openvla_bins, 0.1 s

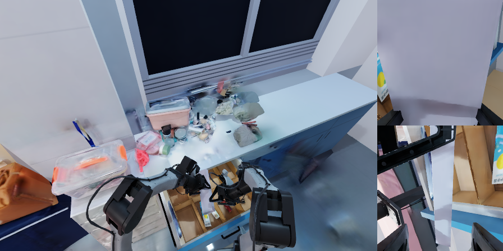R 124 342 776, -69 57 45, 72 46 52, 56. L 79 318 854, 70 49 53, 71 -55 -44, 54. Camera 886, -2 -70 -71

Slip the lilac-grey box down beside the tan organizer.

125 131 130 127 127 128 146 128 128 128 128 128 128 123
